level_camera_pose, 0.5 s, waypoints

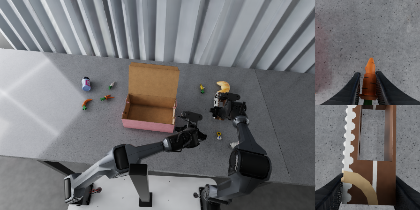R 355 771 468, 9 90 43, 98 1 -21, 54. L 186 777 376, 19 82 55, 95 -2 -30, 19. Camera 834, 2 83 56, 100 -3 0
R589693367509590543598501479054 L546694344519582555595498470019

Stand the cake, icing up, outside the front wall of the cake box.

R589690368509588547598501479012 L547704344516582556596501471000
